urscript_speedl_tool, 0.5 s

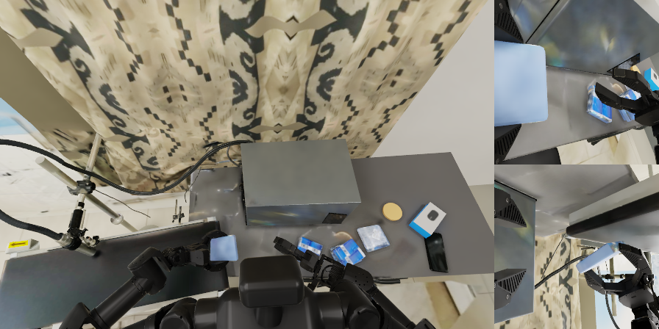R 97 1135 258, -83 17 53, -12 -99 12, 55. L -105 1139 241, 72 62 32, 5 41 -91, 99. Camera 1298, -2 87 49, 100 2 0

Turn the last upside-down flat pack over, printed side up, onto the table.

speedl(in_tool([0.109, 0.079, 0.134, -0.21, 0.49, -0.37]), a=5) # right
rq_move(123) # right
speedl(in_tool([0.000, 0.000, 0.000, 0.00, 0.00, 0.00]), a=5) # left
rq_move(54) # left
